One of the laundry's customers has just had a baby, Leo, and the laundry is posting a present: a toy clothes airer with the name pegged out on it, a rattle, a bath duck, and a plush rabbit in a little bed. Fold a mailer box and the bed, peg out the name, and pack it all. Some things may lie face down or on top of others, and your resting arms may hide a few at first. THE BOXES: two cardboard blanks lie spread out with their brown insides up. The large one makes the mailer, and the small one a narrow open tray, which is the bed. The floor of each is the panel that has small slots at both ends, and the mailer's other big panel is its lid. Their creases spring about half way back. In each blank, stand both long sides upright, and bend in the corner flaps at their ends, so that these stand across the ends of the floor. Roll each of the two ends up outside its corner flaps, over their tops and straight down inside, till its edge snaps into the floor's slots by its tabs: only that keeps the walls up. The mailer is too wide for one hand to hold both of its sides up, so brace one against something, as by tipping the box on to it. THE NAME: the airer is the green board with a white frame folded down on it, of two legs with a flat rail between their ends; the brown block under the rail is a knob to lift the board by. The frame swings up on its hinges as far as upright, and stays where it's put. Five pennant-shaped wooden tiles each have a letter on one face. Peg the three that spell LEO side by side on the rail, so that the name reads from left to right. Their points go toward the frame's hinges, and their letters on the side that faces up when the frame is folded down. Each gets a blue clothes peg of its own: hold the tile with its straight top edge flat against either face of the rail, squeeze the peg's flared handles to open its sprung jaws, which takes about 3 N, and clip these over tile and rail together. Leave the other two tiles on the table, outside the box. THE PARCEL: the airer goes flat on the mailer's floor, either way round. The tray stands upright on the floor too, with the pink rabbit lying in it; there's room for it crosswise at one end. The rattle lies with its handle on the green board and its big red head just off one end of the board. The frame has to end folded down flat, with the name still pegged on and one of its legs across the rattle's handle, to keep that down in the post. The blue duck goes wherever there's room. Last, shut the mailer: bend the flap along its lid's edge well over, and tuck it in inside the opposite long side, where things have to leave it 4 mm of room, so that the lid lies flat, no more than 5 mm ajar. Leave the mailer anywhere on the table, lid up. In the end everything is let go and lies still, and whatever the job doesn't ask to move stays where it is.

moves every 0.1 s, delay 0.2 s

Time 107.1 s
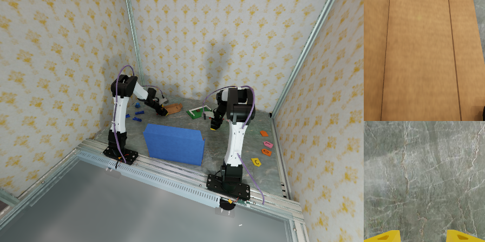C540 R550663425475597504519501598031 L469676490564570531544498410070

L499501500500500501484
L499501500500500501488
L499501500500500501494
L499502500
L499502500
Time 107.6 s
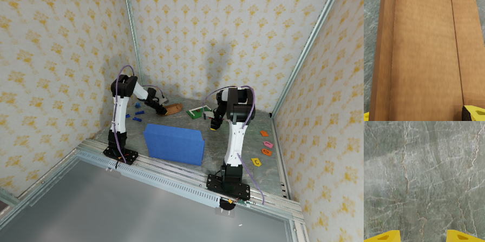C540 R550663425475597504519501598031 L469676490565570531544499410045

L499502500
L499502500
L499502500
L499502500
L499502500
L499502500
L499502500
L499502500
L499502500
L499502500
L499502500
L499502500
L499502500
L499502500
L498502502
L497502504
L496502506500499502511
L495502507500499502511
L495501509500499501515
L495501510500499501509
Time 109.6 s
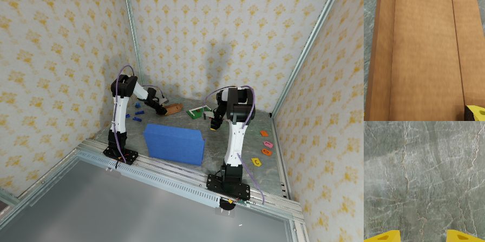C540 R550663425475597504519501598031 L469676490564570531544499410051

L496498508494500498511
L497495506489500495507
L497492505485500492500
L498490501483500490500
L501488497482500489505
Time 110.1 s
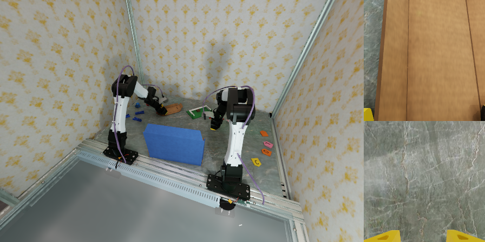C540 R550663425475597504519501598031 L467676493564572528545495411069

L504488493483500489505
L506489491487500490513
L507490491490499492510
L508491490494499494513
L508493489496499495509
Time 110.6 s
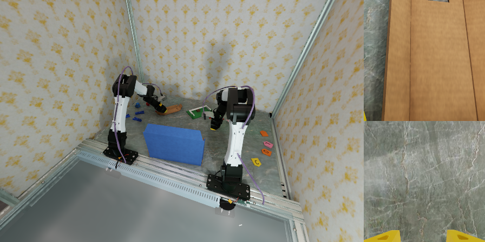C540 R550663425475597504519501598031 L466675493568571518544480412079

L507494489497499496505
L506496488498498498500
L507496486498498498500
L508496484498498499500
L508495486497498499500
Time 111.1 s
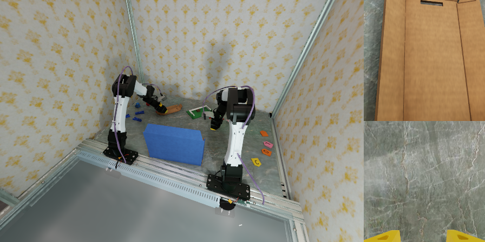C540 R550663425475597504519501598031 L467674492570569518543480412092

L507495488496499499500
L507495490495499498500
L507495490495499498500
L506494490495499498500
L506494490495499498500
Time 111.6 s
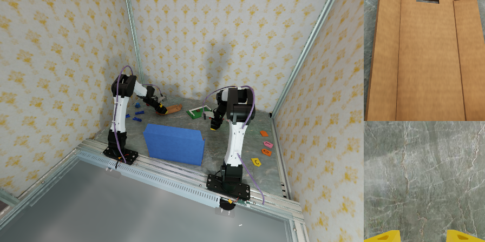C540 R550663425475597504519501598031 L467675491569570520544482412092

L506495490496499498500
L505495492497500498500
L503496495
L501496499
L501497499
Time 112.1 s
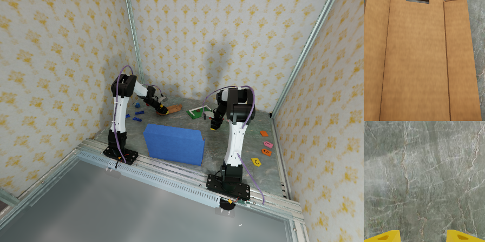C540 R550663425475597504519501598031 L469674489569570518545479413092

L501497499
L501497499
L501497500
L500497500
L500497501
L500498502
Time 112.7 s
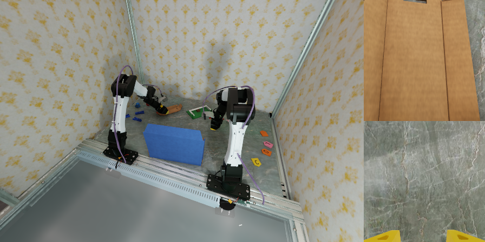C540 R550663425475597504519501598031 L469674488569570518545477414092

L500498503
L500498503
L500498503
L500500502505500502500
L500501502509500503500
L501503502512500505500
L501504505515500507500
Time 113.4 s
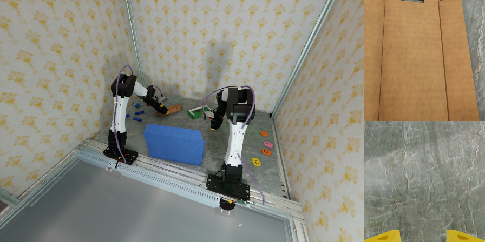C540 R550663425475597504519501598031 L469674487570570517544477414092

L501506508515499508500
L500506510515499508500
L499506511514499507500
L499507511513499507500
L499506512511498506500
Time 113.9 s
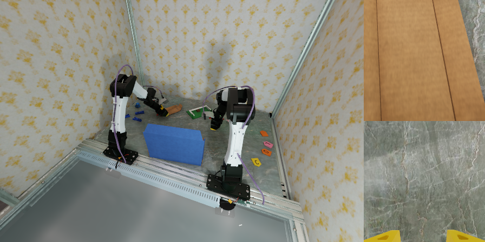C540 R550663425475597504519501598031 L469675485567571523544487411092

L499505511509498505500
L498504511507498504500
L497504510506498504500
L497503510506498504500
L497503510505498504500
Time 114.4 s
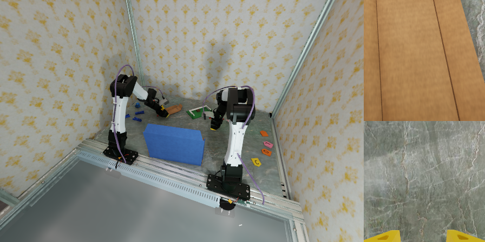C540 R550663425475597504519501598031 L470676485565571527544493410092

L498503509505498503500
L498502508504498502500
L499502506503499501500
L500501504
L501501503
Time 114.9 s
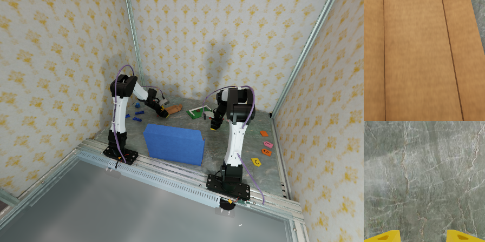C540 R550663425475597504519501598031 L469677487562572530545498411092

L502500502
L502500501
hold
hold
hold
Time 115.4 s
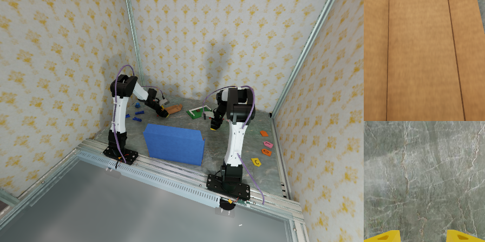C540 R550663425475597504519501598031 L469677487562572532546500411092

hold
hold
L501500499499500499492
L501500499499500499492
L500500500499500499484
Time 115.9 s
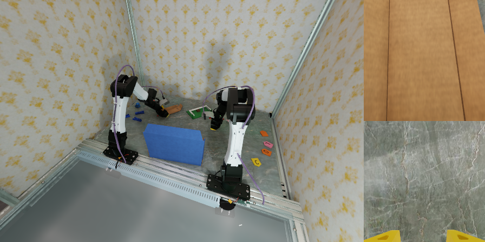C540 R550663425475597504519501598031 L469677488562572532546500411092

L500501499499500500484
L499501499499500500484
L499501500499499501484
L498501500499499501484
L497504498498499502484
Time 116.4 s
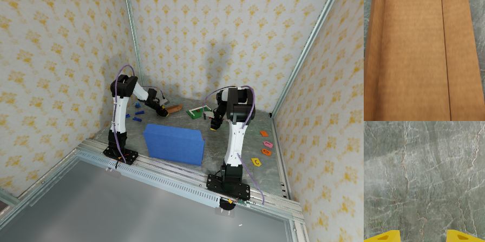C540 R550663425475597504519501598031 L470676488564570532545500411070

L496506496497499503485
L496505497498499502487
L497504497498499502491
L497504498498499502492
L497504498498499502492
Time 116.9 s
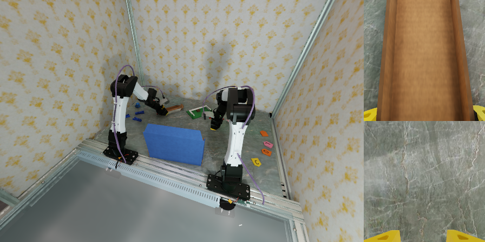C540 R550663425475597504519501598031 L470676488564570532545500410052

L498503498
L498503498
L498503498
L498503498
L498503498
L498503498
L498503498
L498503498
L498503498
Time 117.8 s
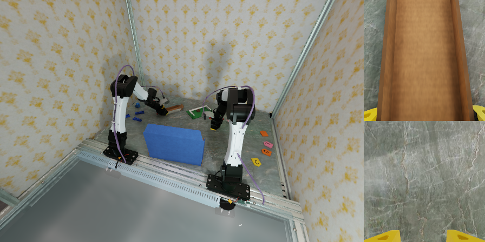C540 R550663425475597504519501598031 L470676488564570532545500411052

L498503498
L498502498
L498502498
L498502498
L498502499499500501514
L498502499499500501505
L500500500
L502498502
L503498501
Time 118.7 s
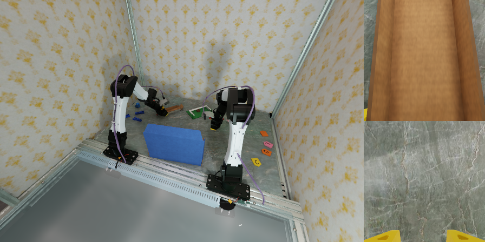C540 R550663425475597504519501598031 L469677487562572531545499411061

L502498501
L502498501
L503499500
L503500500
L503500501
L502500501
L502501501
L502500501
L502500501
L502501501
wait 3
L501501500500500499492
L501501500500500499492
L501501500500500499488
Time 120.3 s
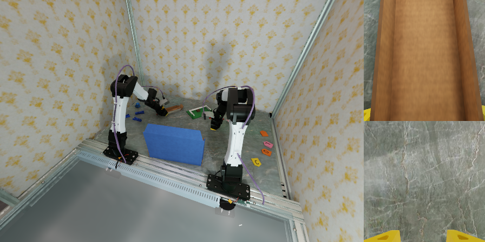C540 R550663425475597504519501598031 L469677488562572531545500411056

L501501499500500499490
L500501499500500499492
L500501499500500499492
hold
hold
